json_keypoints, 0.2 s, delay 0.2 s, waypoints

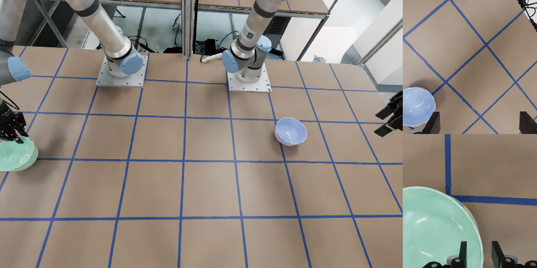R 485 -677 68, 24 1 -97, -97 -2 -24, 30. L 607 520 424, 18 -16 -97, 73 -64 24, 87. Camera 861 7 820, -48 8 -87, 2 100 8
{"right": {"points": [455.8, -677.9, 184.2, 509.1, -676.6, 73.7, 460.2, -677.5, 61.7]}, "left": {"points": [585.1, 538.6, 540.5, 646.4, 485.4, 437.1, 567.7, 553.6, 411.1]}}

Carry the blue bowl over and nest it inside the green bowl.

{"right": {"points": [441.9, -677.4, 242.2, 509.7, -676.1, 135.3, 431.6, -677.5, 116.1]}, "left": {"points": [584.5, 539.2, 540.3, 646.0, 485.5, 437.3, 567.7, 553.8, 410.8]}}
